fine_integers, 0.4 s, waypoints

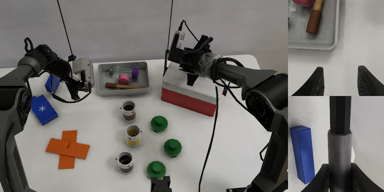R 446 -226 187, 62 -35 -70, 62 -34 71, 18. L 438 168 118, 19 -45 -88, -98 -7 -18, 31. Camera -211 34 919, 58 -6 -81, -10 -99 0
44624,-22568,18697,20723,12275,5091,1793,43823,16829,11794,20540,-20016,6829,3132

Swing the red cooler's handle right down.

36866,-18157,14910,20737,12288,5064,0,43850,16828,11818,20543,-20005,6833,3166
